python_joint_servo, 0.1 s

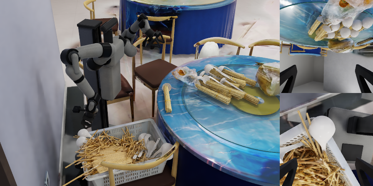R joints -47 113 -103 -127 -116 -44 3, -24 -339 -30, -35 12 -93, -13 97 18, 87. L joints 40 70 119 -141 19 -69 -82, 272 253 309, 79 -2 -61, 0 100 -3, 89. Camera 767 -1506 1136, -29 77 -56, 94 35 0
right.servo_j([-0.816, 1.971, -1.790, -2.225, -2.020, -0.772, 0.051])
right.gripper.move(0.087)
left.servo_j([0.694, 1.222, 2.075, -2.468, 0.337, -1.205, -1.440])
left.gripper.move(0.089)

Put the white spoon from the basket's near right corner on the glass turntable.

right.servo_j([-0.762, 1.905, -1.822, -2.166, -2.029, -0.686, 0.012])
right.gripper.move(0.088)
